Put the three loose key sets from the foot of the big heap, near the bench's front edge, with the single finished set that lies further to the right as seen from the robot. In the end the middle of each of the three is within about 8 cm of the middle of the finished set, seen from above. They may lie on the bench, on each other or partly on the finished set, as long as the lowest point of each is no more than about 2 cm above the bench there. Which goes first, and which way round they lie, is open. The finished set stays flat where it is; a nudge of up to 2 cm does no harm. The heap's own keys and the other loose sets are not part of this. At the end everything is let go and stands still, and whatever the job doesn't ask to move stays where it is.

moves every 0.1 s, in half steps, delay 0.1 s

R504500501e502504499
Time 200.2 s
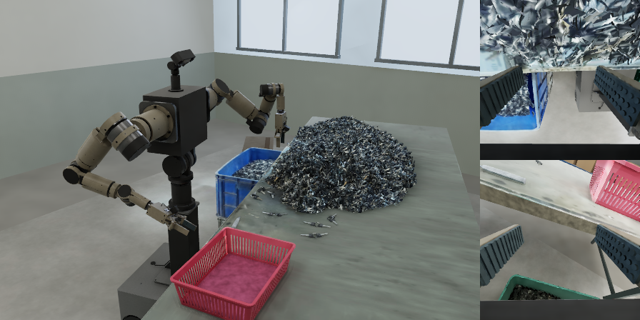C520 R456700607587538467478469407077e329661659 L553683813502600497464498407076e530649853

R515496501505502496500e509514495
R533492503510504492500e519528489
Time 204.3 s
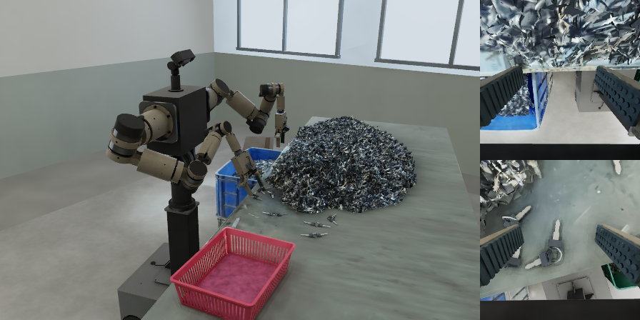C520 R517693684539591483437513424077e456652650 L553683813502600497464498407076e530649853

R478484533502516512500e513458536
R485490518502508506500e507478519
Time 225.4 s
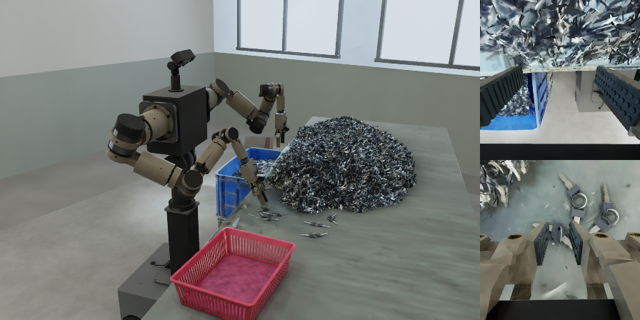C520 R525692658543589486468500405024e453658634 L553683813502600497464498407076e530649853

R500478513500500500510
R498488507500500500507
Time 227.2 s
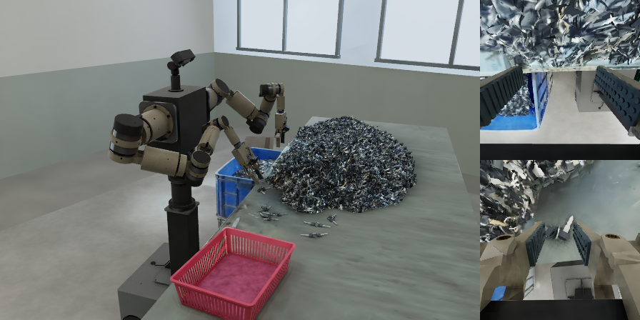C520 R521689706551586497455523414033e458646654 L553683813502600497464498407076e530649853

R497500510e499498504
hold
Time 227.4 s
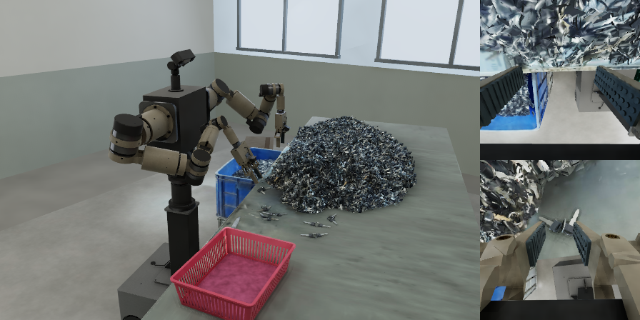C520 R520689707551586497455523414033e459645655 L553683813502600497464498407076e530649853

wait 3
R509506495
R518512490
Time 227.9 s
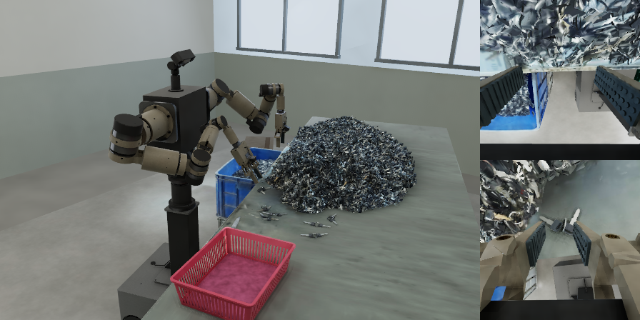C520 R521689707551586497455524414033e459645655 L553683813502600497464498407076e530649853

R516516490
R512520492e488528502
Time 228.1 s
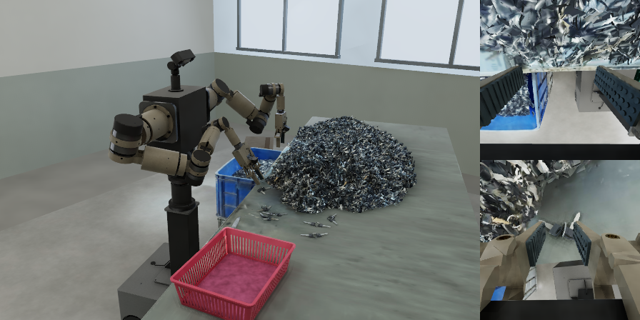C520 R523691706551586497455524414033e458647654 L553683813502600497464498407076e530649853

R507512495e487528507
R500514500
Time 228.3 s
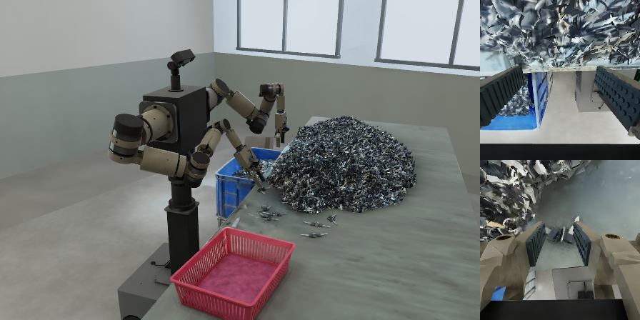C520 R524693706551586497455523414033e457649655 L553683813502600497464498407076e530649853

R502518499
R503516497
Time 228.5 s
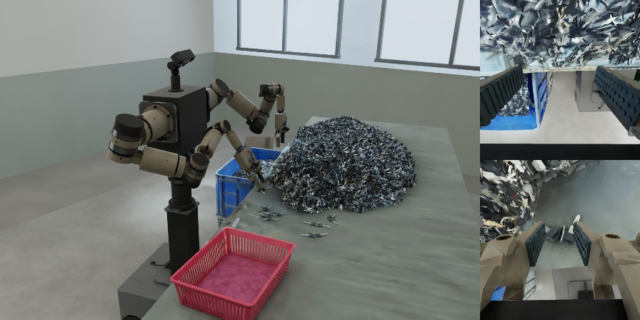C520 R524695706551586497455524414033e457650655 L553683813502600497464498407076e530649853

R501512497
R500512500e490518501
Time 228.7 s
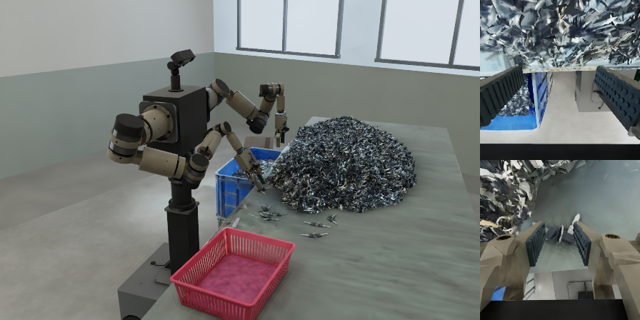C520 R524696705551586497455523414033e456651655 L553683813502600497464498407076e530649853

R500508500502498499467e492514503
R498502501502498499467
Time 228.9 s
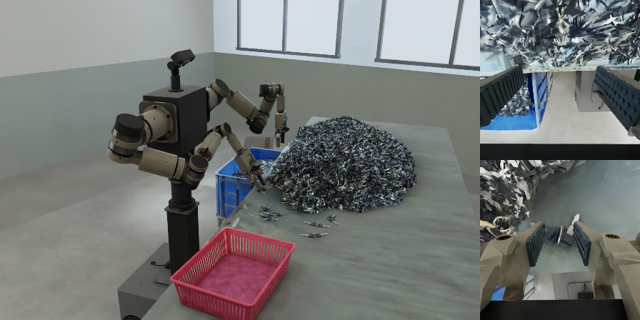C520 R524697705551586498456524414022e455652655 L553683813502600497464498407076e530649853

R500500500500500500479
hold
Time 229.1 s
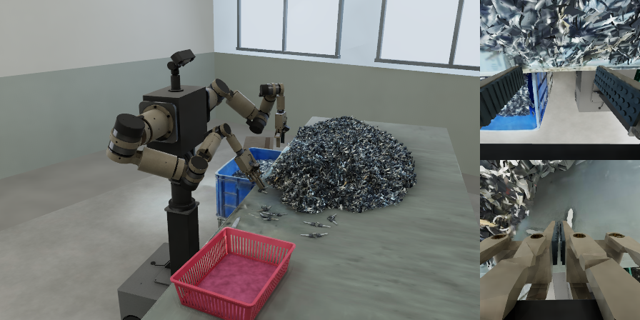C520 R524697705551586498456524414002e455652655 L553683813502600497464498407076e530649853

hold
hold
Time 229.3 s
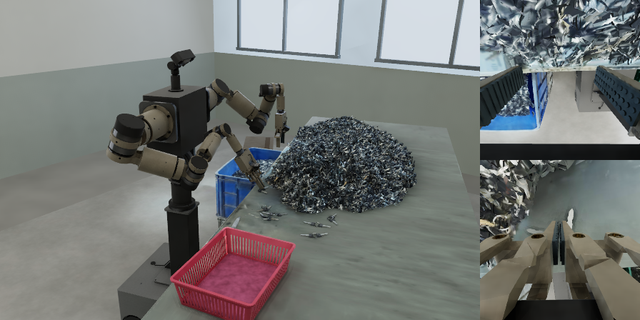C520 R524697705551586498456524414002e455652655 L553683813502600497464498407076e530649853

hold
R500492500
R499482498
R501476497
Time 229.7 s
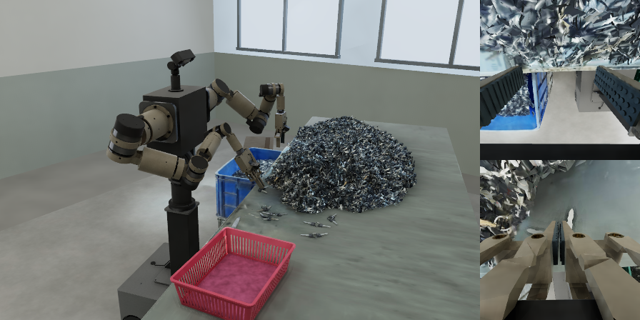C520 R524695705551586498456524414002e456652655 L553683813502600497464498407076e530649853

R503474497
R504476492
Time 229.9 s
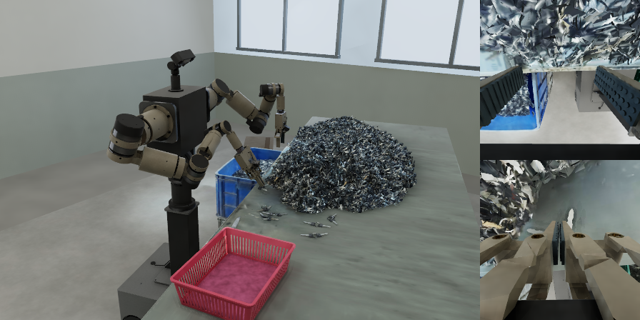C520 R524692705551586498456524414002e456650655 L553683813502600497464498407076e530649853

R504478488
R502488493
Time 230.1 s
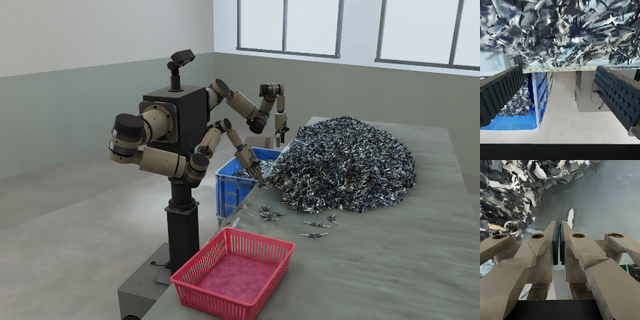C520 R525690703551586498456524414002e457649654 L553683813502600497464498407076e530649853

Re496506508
Re496506508
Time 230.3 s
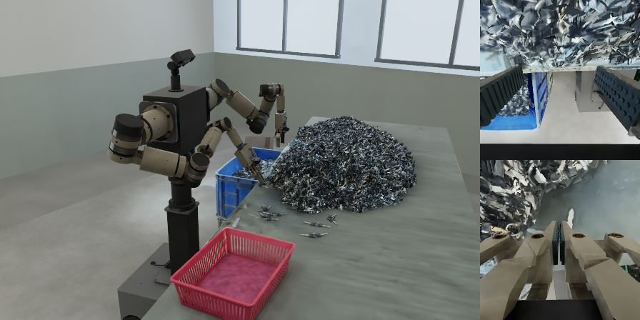C520 R525689703552586498456524414002e457649654 L553683813502600497464498407076e530649853

hold
hold
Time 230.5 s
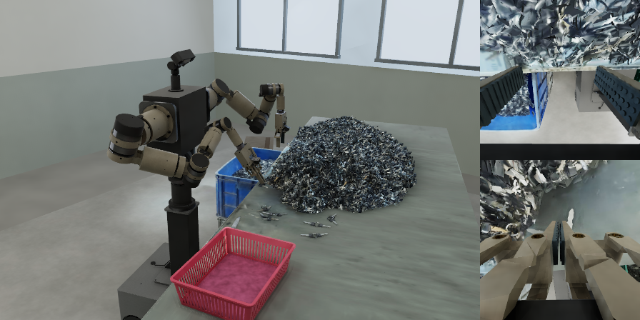C520 R525689703551586498456524414002e457650655 L553683813502600497464498407076e530649853

hold
R504502488e501502491
R515508459499496504499e502508465
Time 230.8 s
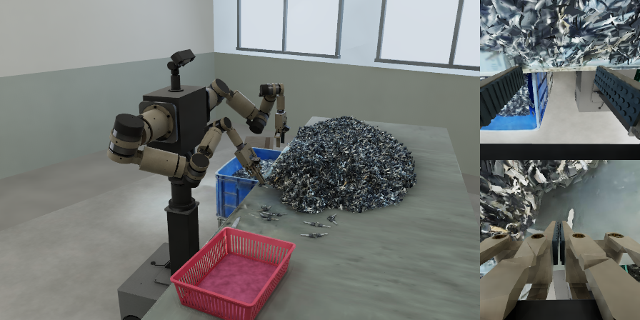C520 R525690702551586498456524414002e457650653 L553683813502600497464498407076e530649853

R527512420500490506499e501514436
R533510391501488504499e496518410
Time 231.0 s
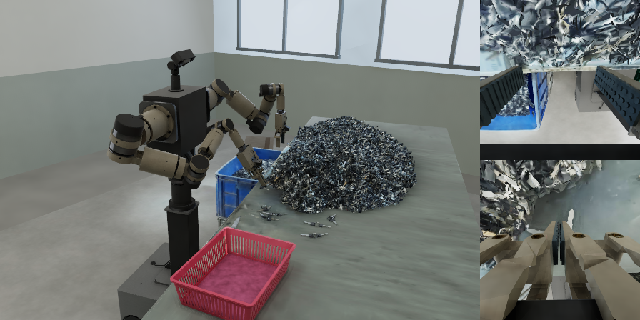C520 R528691694549587500459523412002e457651646 L553683813502600497464498407076e530649853

R535506371501486502499e489518398
R533500365499486498499e483516398
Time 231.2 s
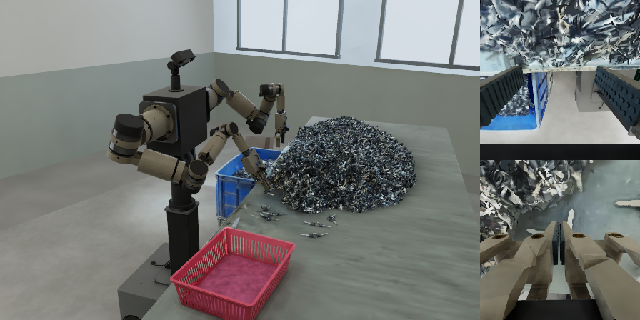C520 R532691680548587503464523409002e456653636 L553683813502600497464498407076e530649853

R525494372501490496499e478512408
R516492395501494496499e478508427
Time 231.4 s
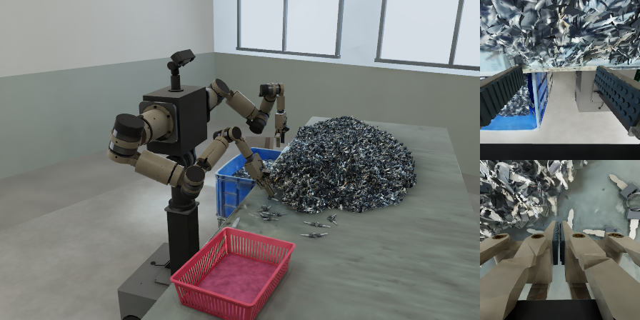C520 R535691666550587506469524408002e454654626 L553683813502600497464498407076e530649853

R508494433499496496499e485504457
R502496476e495502485
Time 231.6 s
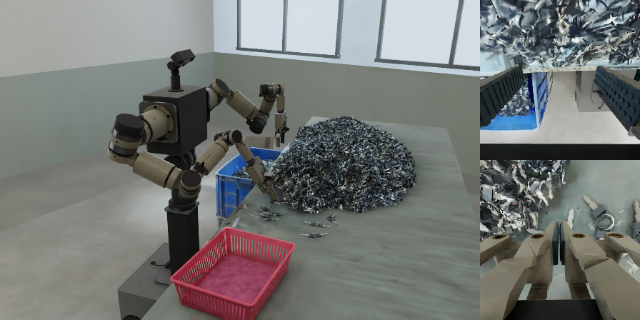C520 R536690659551586506471524407002e452655621 L553683813502600497464498407076e530649853

R499500498
hold
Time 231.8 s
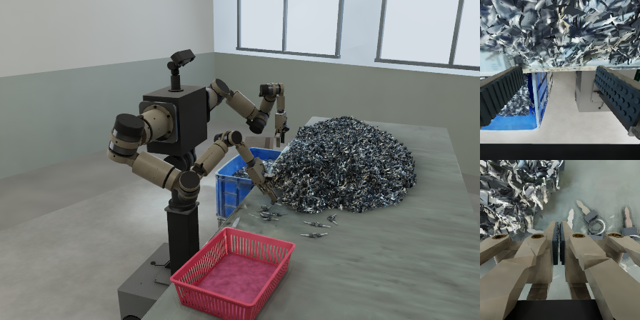C520 R536690658551586506471524407002e452655620 L553683813502600497464498407076e530649853

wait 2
R502508493
R504518486
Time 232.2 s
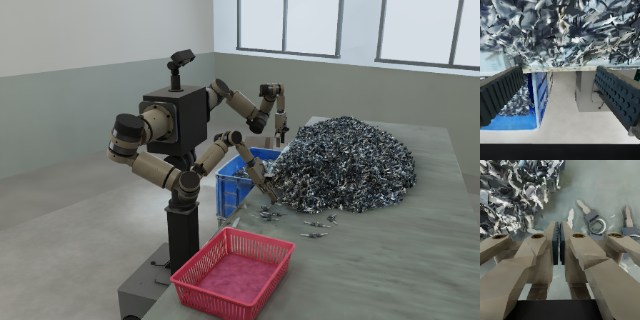C520 R536690658551586507472524407002e451656620 L553683813502600497464498407076e530649853

R501512491
R501512496e493520517
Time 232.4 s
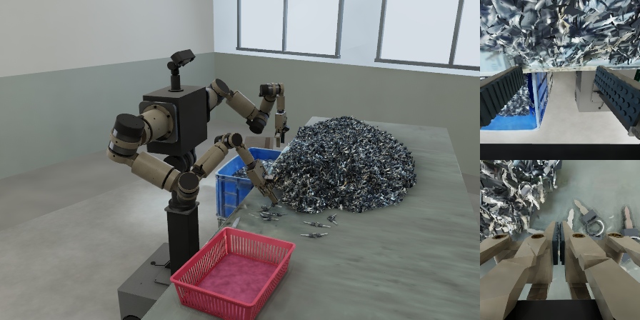C520 R536692657551586507471524407002e450657620 L553683813502600497464498407076e530649853

R501518496e490526520
R498518501
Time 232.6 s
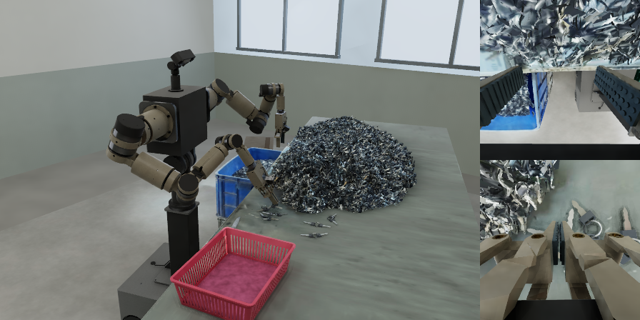C520 R536694656551586506471524407002e450659621 L553683813502600497464498407076e530649853

R500512500
R500512500
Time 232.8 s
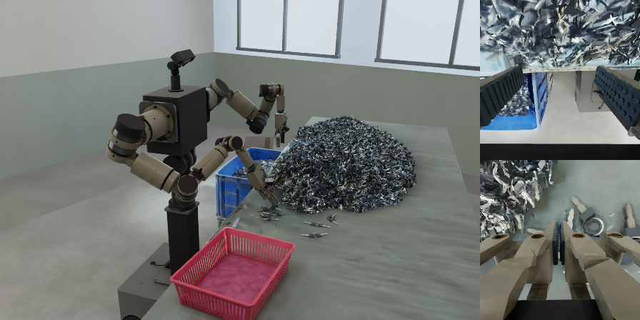C520 R536695656551586507471524407002e449660622 L553683813502600497464498407076e530649853

R500506500500500500523
R499500498500500500523e500510517
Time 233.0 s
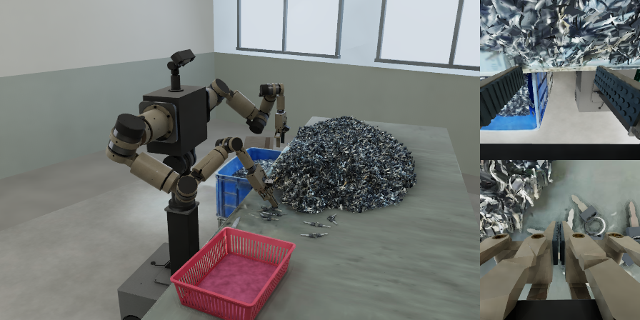C520 R536696657551586507471524407006e449661622 L553683813502600497464498407076e530649853

R499498498500500500517e498510520
hold
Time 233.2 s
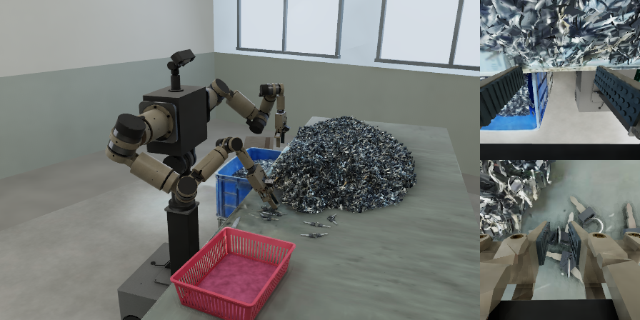C520 R536696656551586507471524407024e448662623 L553683813502600497464498407076e530649853

R500492500
R500486500
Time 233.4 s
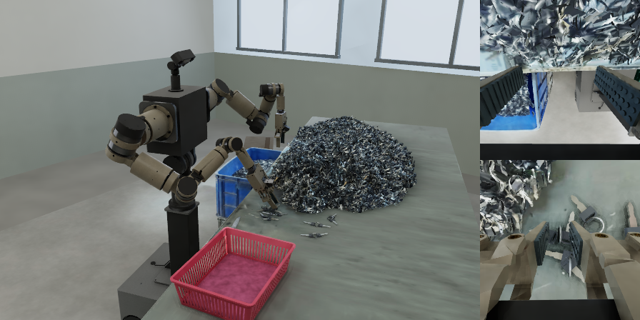C520 R536695656551586506471524407024e449662624 L553683813502600497464498407076e530649853

R498478501
R496474499e507496514
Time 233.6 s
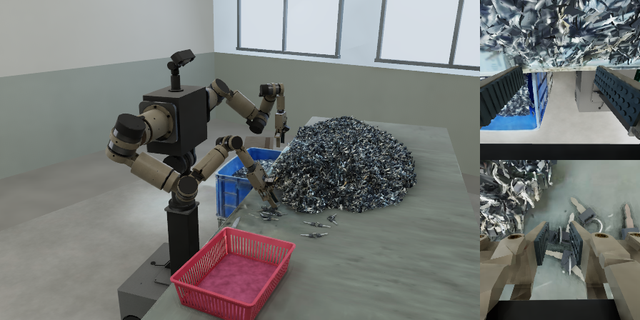C520 R536693656551586506471524407024e449661624 L553683813502600497464498407076e530649853

R492476501500500500516e504500518
R488478502500500500516
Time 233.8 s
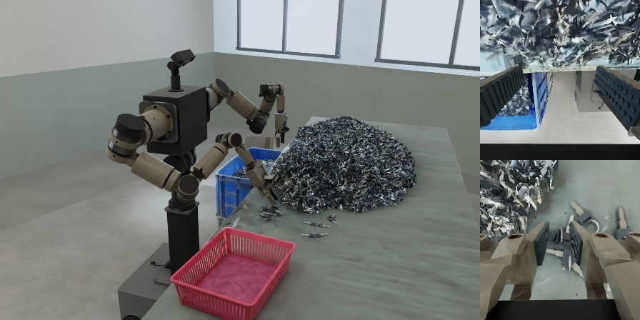C520 R535690656551586506471524407029e450661625 L553683813502600497464498407076e530649853

R494488500500500500511
hold
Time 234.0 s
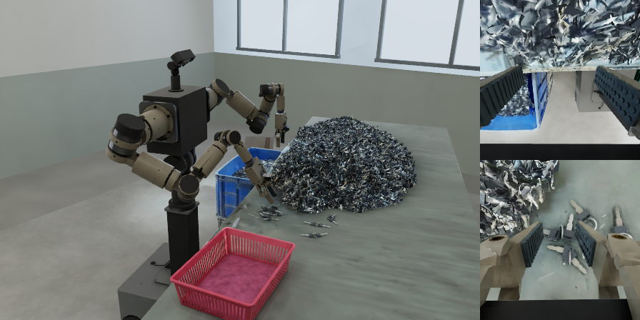C520 R534689656551586506471524407039e450661626 L553683813502600497464498407076e530649853

hold
hold
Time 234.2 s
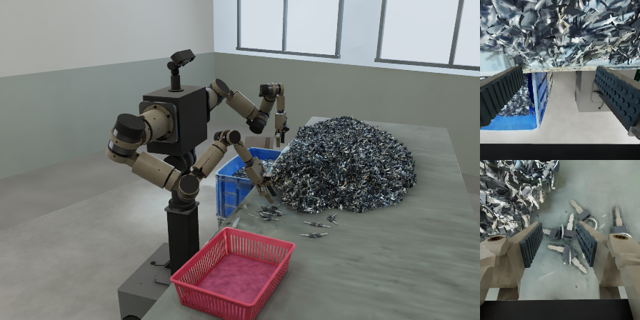C520 R534689656551586506471524407039e450660626 L553683813502600497464498407076e530649853

R485480499e502496495
R456448495e506488487
R455444493e505486485
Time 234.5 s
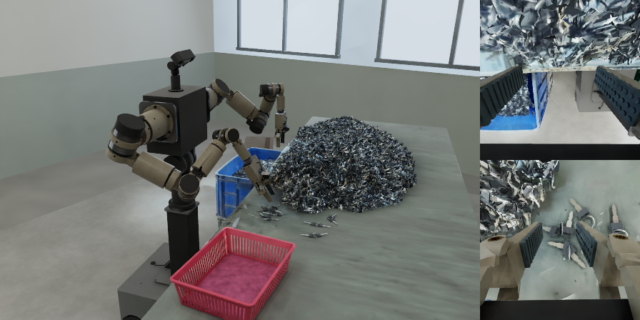C520 R529683656550586506471524407039e451659625 L553683813502600497464498407076e530649853

R480472497e504492494
R497496499
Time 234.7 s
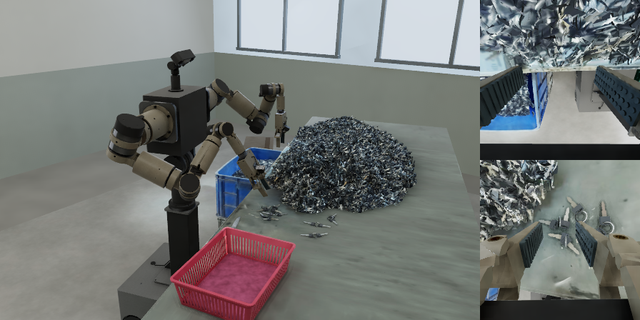C520 R527680655551586506471524407039e451658624 L553683813502600497464498407076e530649853

hold
hold
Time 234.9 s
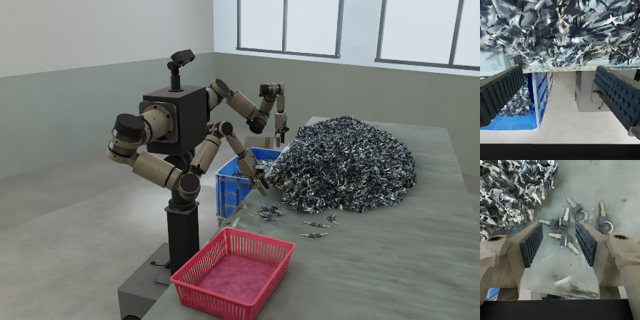C520 R527680655551586506471524407039e451658624 L553683813502600497464498407076e530649853

hold
hold
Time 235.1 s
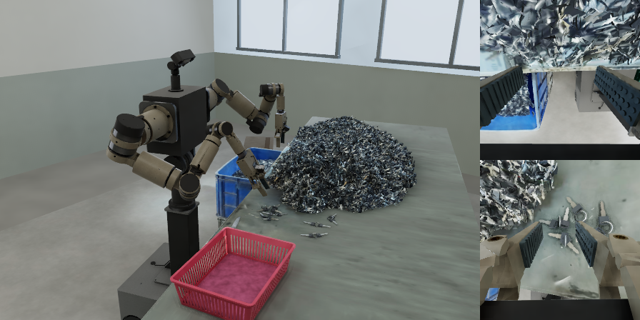C520 R527680655551586506471524407039e451658624 L553683813502600497464498407076e530649853

hold
hold
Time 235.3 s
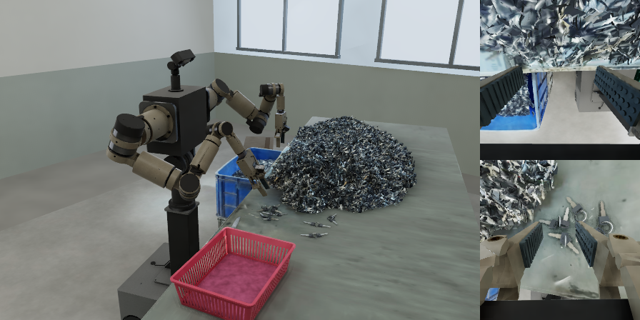C520 R527680655551586506471524407039e451658624 L553683813502600497464498407076e530649853

hold
hold
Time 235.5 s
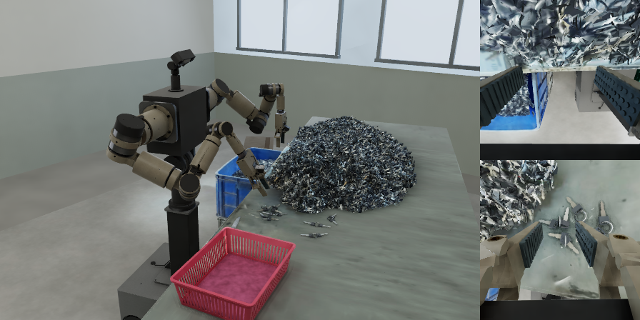C520 R527680655551586506471524407039e451658624 L553683813502600497464498407076e530649853

hold
hold
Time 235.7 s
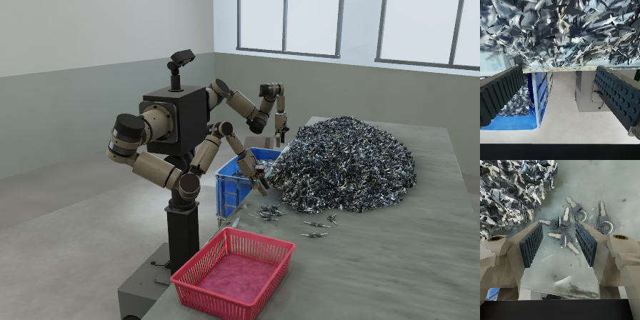C520 R527680655551586506471524407039e451658624 L553683813502600497464498407076e530649853

hold
hold
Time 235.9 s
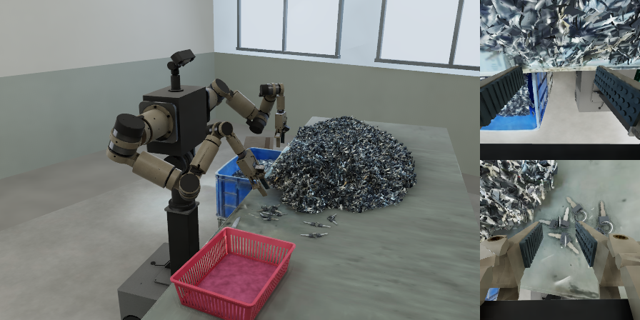C520 R527680655551586506471524407039e451658624 L553683813502600497464498407076e530649853

done
